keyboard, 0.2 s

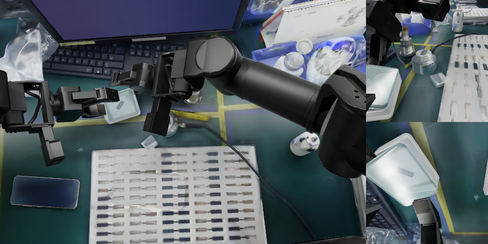R -148 796 292, -73 67 14, -67 -74 6, 54. L -170 762 235, 82 53 20, -52 85 -13, 79. Camera 848, 0 97 24, 100 0 0

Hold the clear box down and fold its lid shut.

R> d16 r19 s1 L> f5 w2
